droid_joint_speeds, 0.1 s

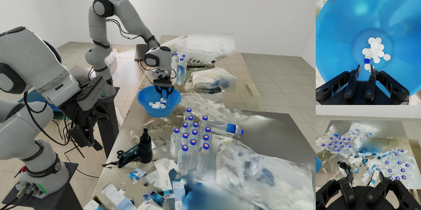R joints -6 -63 -6 -159 -1 124 -10, 349 -449 397, 48 -1 -88, -1 -100 1, 90. L joints -8 9 -3 -141 2 150 82, 473 284 77, 0 0 -100, -99 10 0, 38. Camera 552 -826 816, -9 80 -59, 99 11 0

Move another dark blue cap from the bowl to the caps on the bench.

[0.00, 0.00, 0.00, 0.00, 0.00, 0.00, 0.00, 0.00, 0.00, 0.05, -0.01, 0.00, 0.01, 0.04, 0.06, 0.57]
